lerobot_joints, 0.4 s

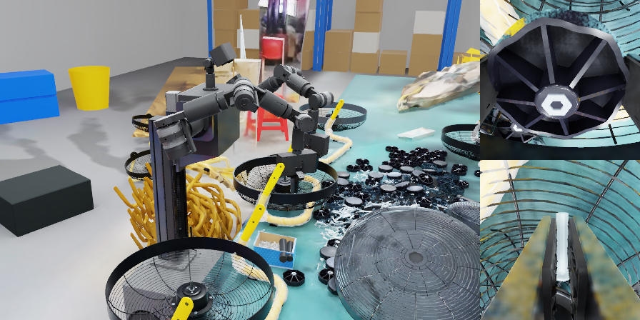R joints 21 104 110 53 -16 60 77, 472 -119 107, -3 0 -100, -75 -67 2, 5. L joints -37 103 62 -57 16 -74 -105, 487 111 128, -5 3 -100, -95 31 5, 63. Torso joints 479. Base. Head 0 60. Camera 786 -1782 849, -29 89 -34, 95 31 0
{"right_j1.pos": 20.6, "right_j2.pos": 104.1, "right_j3.pos": 110.2, "right_j4.pos": 52.8, "right_j5.pos": -15.8, "right_j6.pos": 60.4, "right_j7.pos": 76.9, "right_grip.pos": 5, "left_j1.pos": -36.7, "left_j2.pos": 103.3, "left_j3.pos": 61.8, "left_j4.pos": -57.2, "left_j5.pos": 16.1, "left_j6.pos": -73.8, "left_j7.pos": -104.6, "left_grip.pos": 74, "t1.pos": 479.1, "forward.pos": 0.0, "left.pos": 0.0, "turn_left.pos": 0.0, "pan.pos": 0.0, "tilt.pos": 60.3}

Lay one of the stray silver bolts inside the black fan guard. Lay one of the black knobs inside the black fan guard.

{"right_j1.pos": 19.1, "right_j2.pos": 103.6, "right_j3.pos": 112.6, "right_j4.pos": 53.7, "right_j5.pos": -19.7, "right_j6.pos": 58.3, "right_j7.pos": 85.0, "right_grip.pos": 0, "left_j1.pos": -35.7, "left_j2.pos": 103.7, "left_j3.pos": 61.2, "left_j4.pos": -59.7, "left_j5.pos": 17.0, "left_j6.pos": -69.4, "left_j7.pos": -105.3, "left_grip.pos": 26, "t1.pos": 479.1, "forward.pos": 0.0, "left.pos": -0.1, "turn_left.pos": 0.0, "pan.pos": 0.0, "tilt.pos": 60.2}
